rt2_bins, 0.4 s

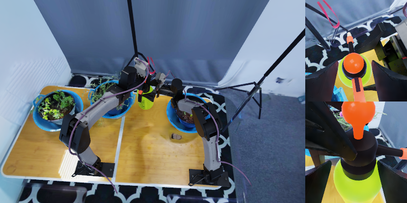R 445 67 185, 20 98 3, 98 -20 -2, 87. L 452 71 256, 81 -43 -40, -47 -88 0, 64. Camera -133 -6 993, 52 3 -85, 7 -100 1

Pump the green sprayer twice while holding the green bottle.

0 128 128 128 128 128 128 0 128 128 128 128 128 128 69
